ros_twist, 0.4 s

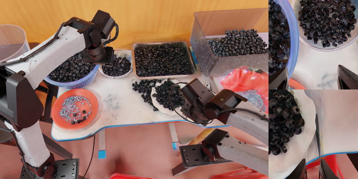R 153 -258 67, 37 -7 -93, -61 -77 -18, 18. L 378 82 161, 37 -3 -93, -21 -98 -6, 59. Camera -110 5 708, 52 -6 -85, -11 -99 1

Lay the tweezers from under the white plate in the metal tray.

right_twist: {linear: {x: -0.002, y: 0.005, z: -0.029}, angular: {x: -0.01, y: -0.06, z: 0.00}}
right_gripper: {position: 0.018}
left_twist: {linear: {x: -0.014, y: 0.014, z: 0.022}, angular: {x: -0.04, y: -0.02, z: -0.05}}
left_gripper: {position: 0.060}
